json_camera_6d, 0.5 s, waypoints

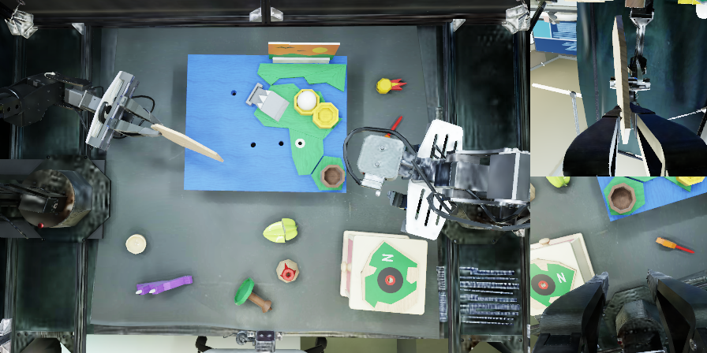R 206 8 567, -18 2 98, 27 -96 7, 33. L -202 -89 678, 93 37 -3, 37 -92 12, 4. Camera 861, -2 -5 -100
{"right": {"position": [0.206, 0.008, 0.567], "rotation": [-0.945, -0.280, -0.171, 0.271, -0.960, 0.071], "gripper": 0.033}, "left": {"position": [-0.202, -0.089, 0.678], "rotation": [-0.015, 0.121, 0.992, 0.369, -0.922, 0.118], "gripper": 0.004}}

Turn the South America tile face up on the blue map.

{"right": {"position": [0.206, 0.008, 0.567], "rotation": [-0.945, -0.279, -0.171, 0.271, -0.960, 0.070], "gripper": 0.034}, "left": {"position": [-0.200, -0.090, 0.684], "rotation": [0.131, -0.265, 0.955, 0.317, -0.902, -0.294], "gripper": 0.000}}
